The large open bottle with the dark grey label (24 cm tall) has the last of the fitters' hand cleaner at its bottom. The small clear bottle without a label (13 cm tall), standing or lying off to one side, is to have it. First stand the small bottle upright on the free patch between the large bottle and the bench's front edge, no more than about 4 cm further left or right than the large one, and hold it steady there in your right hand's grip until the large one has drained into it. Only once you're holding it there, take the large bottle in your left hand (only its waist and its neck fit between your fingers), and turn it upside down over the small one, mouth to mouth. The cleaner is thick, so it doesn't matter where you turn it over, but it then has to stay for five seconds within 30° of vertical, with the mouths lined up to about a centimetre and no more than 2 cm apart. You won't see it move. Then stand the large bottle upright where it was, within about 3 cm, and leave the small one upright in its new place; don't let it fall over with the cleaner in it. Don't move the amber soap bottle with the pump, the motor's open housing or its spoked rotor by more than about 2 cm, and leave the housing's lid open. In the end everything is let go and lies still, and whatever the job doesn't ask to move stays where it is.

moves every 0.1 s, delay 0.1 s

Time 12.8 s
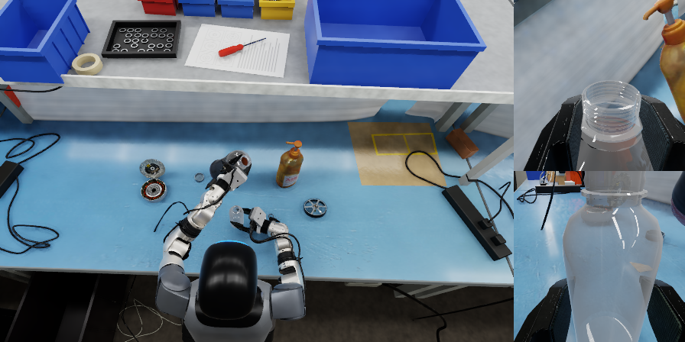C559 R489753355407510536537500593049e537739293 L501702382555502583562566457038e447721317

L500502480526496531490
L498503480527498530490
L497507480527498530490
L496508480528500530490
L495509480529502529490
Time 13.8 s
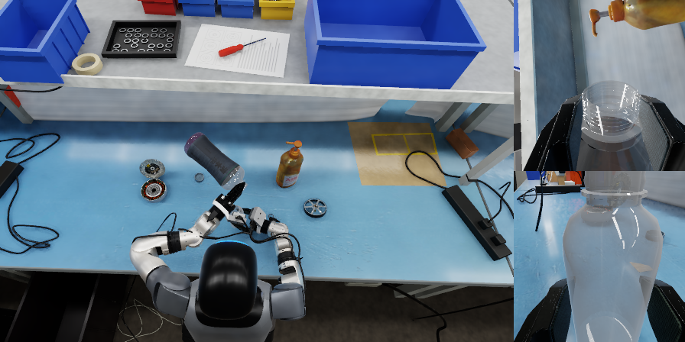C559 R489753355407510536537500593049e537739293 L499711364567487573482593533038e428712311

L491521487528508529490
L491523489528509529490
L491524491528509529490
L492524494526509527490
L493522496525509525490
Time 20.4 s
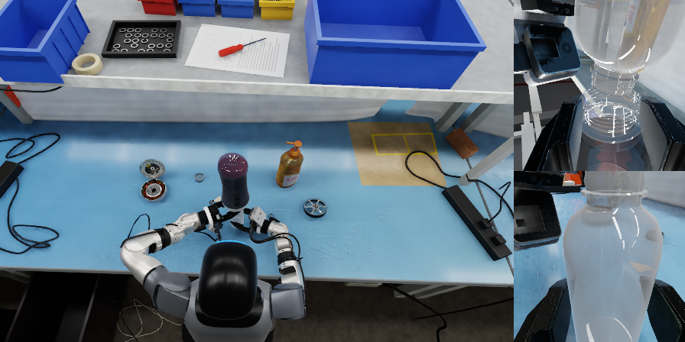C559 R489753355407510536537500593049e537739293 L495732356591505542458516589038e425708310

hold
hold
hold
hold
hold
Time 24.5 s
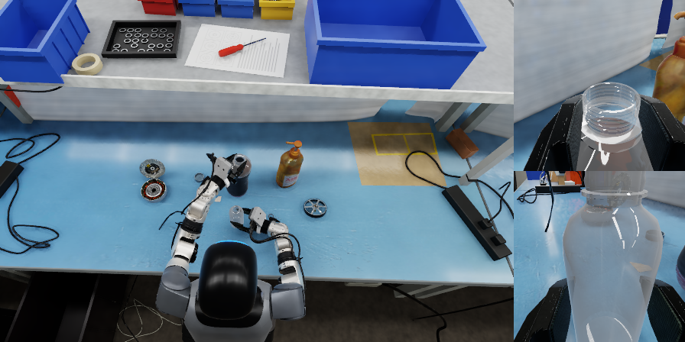C559 R489753355407510536537500593049e537739293 L497712391560504580580504440038e454725315

L509501497499504495490
L510501496499504498490
L510501496499503499490
L510501496500503500490
L510500496500503500490
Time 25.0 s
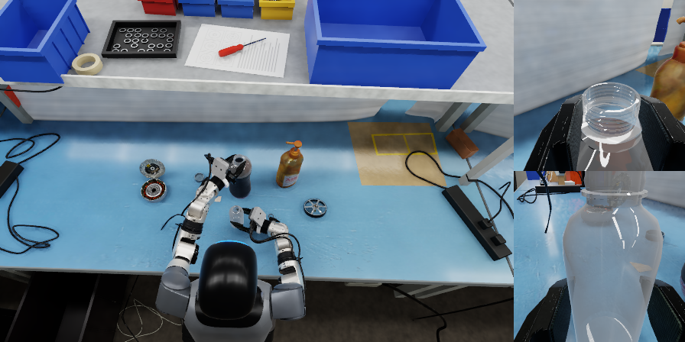C559 R489753355407510536537500593049e537739293 L496712391560502580580499440037e454726314

L510500496500504500490
L509501496500503500490
L508501497
L504500498
L502501499
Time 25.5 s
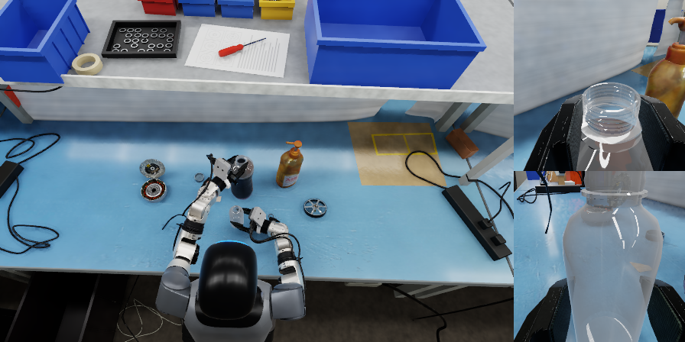C559 R489753355407510536537500593049e537739293 L498712390562501579579499438037e455726314

L502500499
hold
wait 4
R500500499500500500526 L500500500500500500526
R500500500500500500526 L500500500500500500526
R500500500500500500521 L499499500500500500522
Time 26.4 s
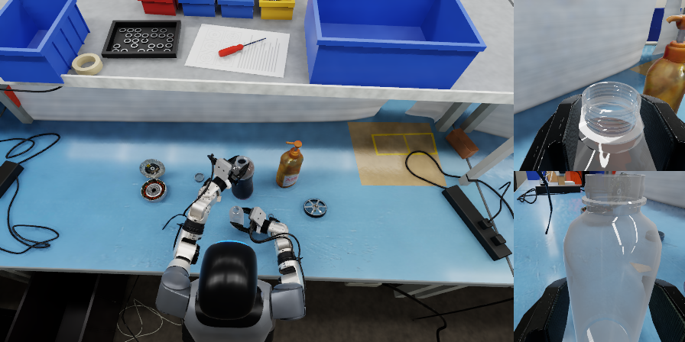C559 R489753355407509536537500593070e537739293 L499713390563503578578499437058e455726314

L498497501
L498497501
L498498501
L498498501
R507500497500500500509 L494498495501500500519
R514499494500500500509 L490498489501500500519
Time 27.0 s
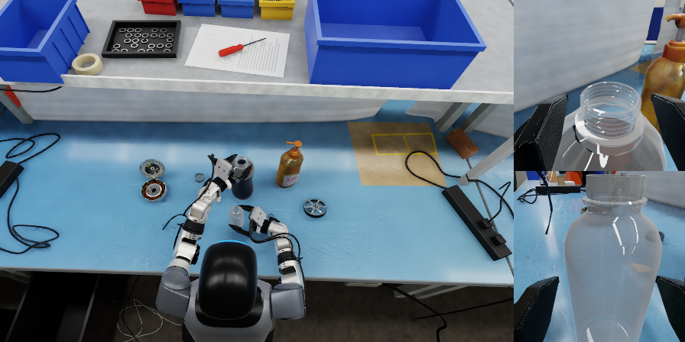C559 R489753355407510537537500593077e539739292 L499712390562502578578499438071e454727313

R526496490500500501505 L483499478500500500511
R535495489 L479499471
R536494489 L479497469
R532493490 L482495471
R523494493 L487497480
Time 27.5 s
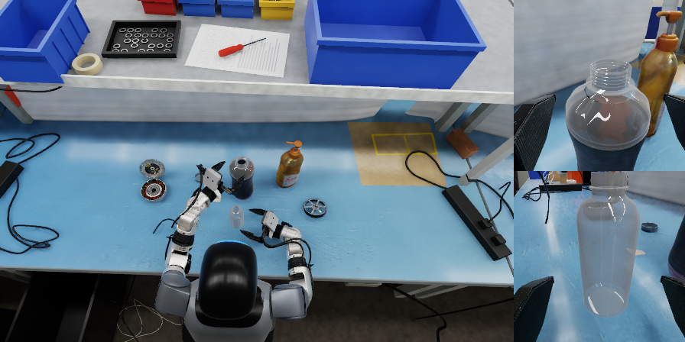C559 R502752350407510536536501593081e544738288 L490712379562502578578499438081e448731307

R517496495 L490498487
R510497498 L495500494
R506499499 L497502497
R504499500 L498503499
R504500500 L499503499
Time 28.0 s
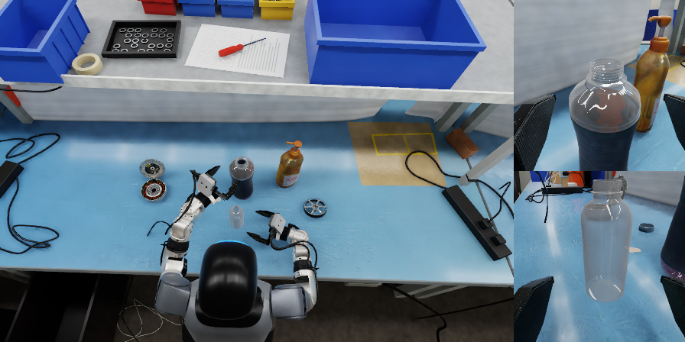C559 R505751349407509536536501593081e546738286 L487711375562501578578500438081e445733304

R503500500 L499503500
R503500500 L498504500
R503500500 L498503500
L499502500
hold
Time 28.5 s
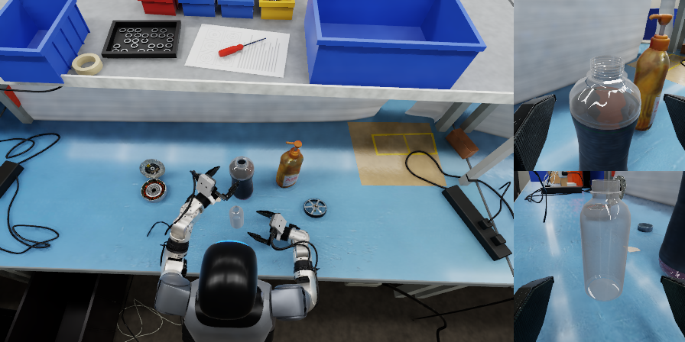C559 R506751349407509536537500593081e547738286 L487712375562502578578499438081e445733304

hold
hold
hold
hold
hold
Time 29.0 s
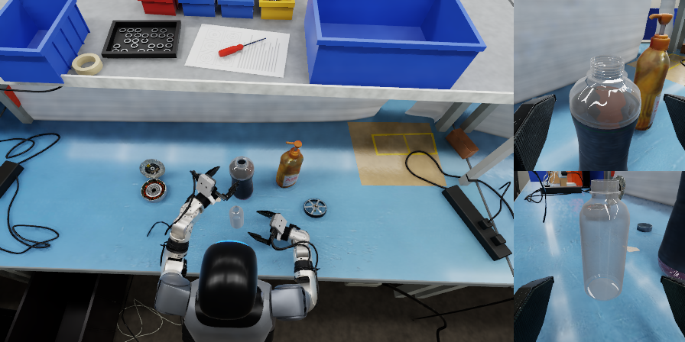C559 R506751349407509536537501593081e547738286 L487712375562502578578499438081e445733304

hold
hold
hold
hold
hold
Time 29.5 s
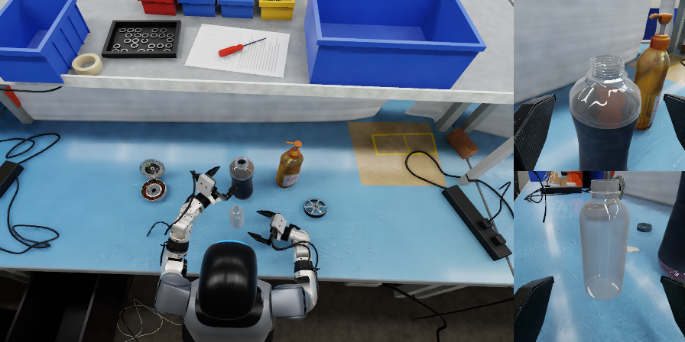C559 R506751349407509537537501593081e547738286 L487712375562502578578499438081e445733304

hold
hold
hold
hold
hold
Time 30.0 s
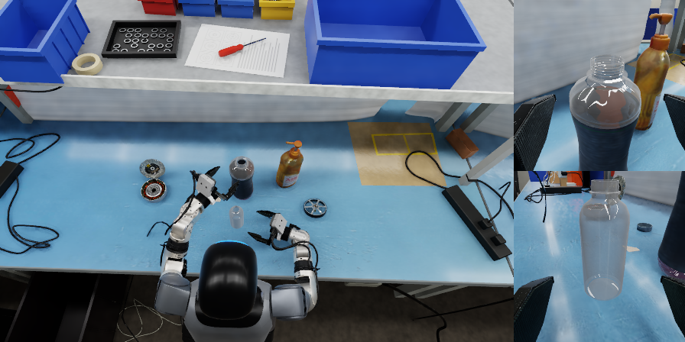C559 R506751349407509537537501593081e547738286 L487712375562502578578499438081e445733304

done
